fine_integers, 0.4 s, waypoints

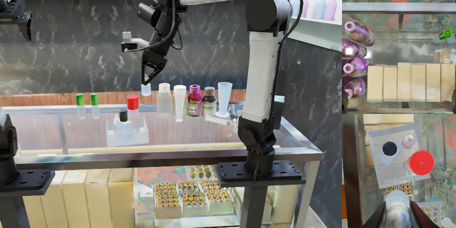R 215 -29 195, 4 40 -92, 100 -5 2, 20. L 273 356 309, 46 0 -89, 2 -100 1, 98. Camera -561 -50 409, 92 -6 -39, -7 -100 0
21481,-2882,19528,-20527,-19539,-4481,2034,27262,35563,30859,30516,346,7400,9820

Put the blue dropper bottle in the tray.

20960,-1380,17614,-19877,-19600,-4335,1477,27258,35557,30868,30512,341,7403,9820
